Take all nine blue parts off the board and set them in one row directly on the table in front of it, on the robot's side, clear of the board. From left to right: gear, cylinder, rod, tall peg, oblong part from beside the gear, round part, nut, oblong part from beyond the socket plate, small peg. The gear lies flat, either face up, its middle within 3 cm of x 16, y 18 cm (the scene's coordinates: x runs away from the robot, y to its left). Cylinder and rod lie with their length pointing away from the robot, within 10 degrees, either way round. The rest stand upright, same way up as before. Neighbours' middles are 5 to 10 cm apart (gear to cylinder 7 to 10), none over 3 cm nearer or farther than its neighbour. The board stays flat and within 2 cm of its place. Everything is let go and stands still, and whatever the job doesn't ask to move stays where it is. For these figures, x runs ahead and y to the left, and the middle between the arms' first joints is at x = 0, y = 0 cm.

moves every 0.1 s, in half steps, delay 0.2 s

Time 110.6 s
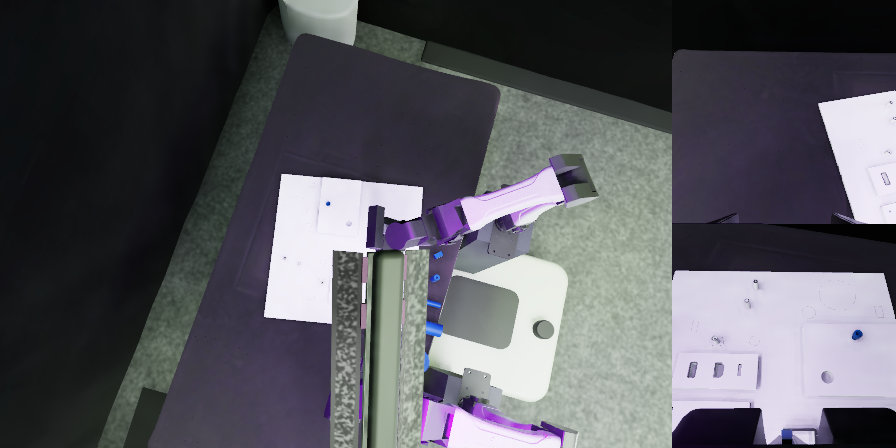C579 R530804304430571507509499600006 L502782220430568521527497596074

R634506589501510496495
R641516590502516491495
R644524587502520489495
R643536583501526485495
R643548581498532484495
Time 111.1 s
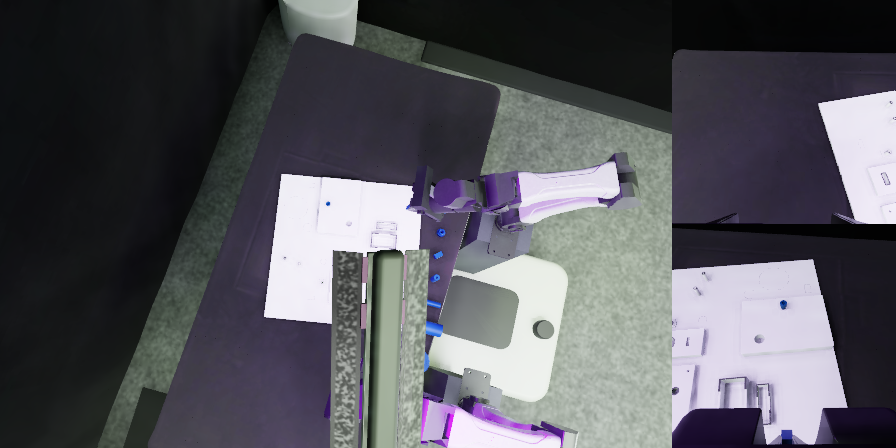C579 R550800322427567515520500598006 L502782220430568521527497596074

R632568567498534484495
R621586555497536484495
R586606526495522485495
R555614506495508487495
R527602492496498491495
